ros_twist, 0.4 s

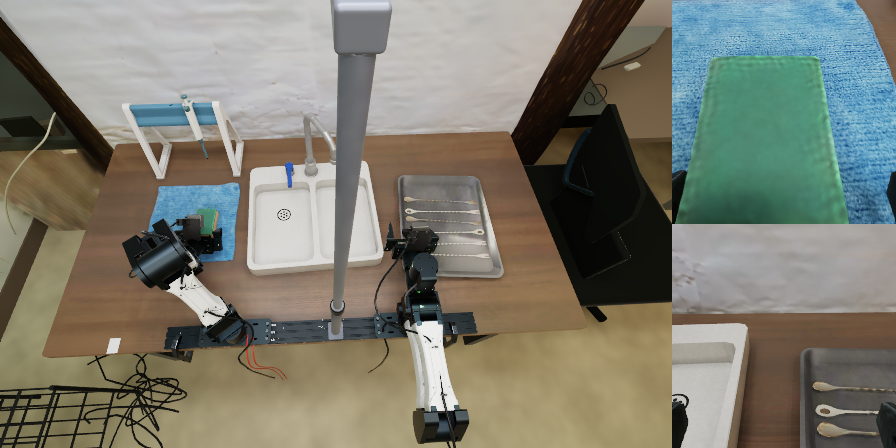R 241 -251 182, 99 -2 -11, -3 -100 -1, 95. L 336 381 27, 85 -9 -52, -8 -100 3, 95. Camera -183 -19 999, 48 -3 -88, -5 -100 1

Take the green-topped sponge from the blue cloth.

right_twist: {linear: {x: 0.000, y: 0.000, z: 0.000}, angular: {x: 0.00, y: 0.00, z: 0.00}}
right_gripper: {position: 0.095}
left_twist: {linear: {x: 0.014, y: 0.001, z: -0.007}, angular: {x: 0.01, y: 0.01, z: -0.01}}
left_gripper: {position: 0.096}
